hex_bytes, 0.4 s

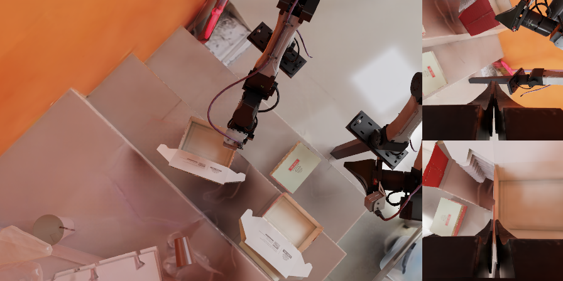R 95 1343 165, -21 66 -72, -93 8 35, 3. L 403 1218 78, -93 34 12, -20 -77 61, 0. Camera 1543, 0 99 13, 100 0 0

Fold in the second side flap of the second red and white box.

8017FE7FE6D98036C5FF1800800800800800800FFF
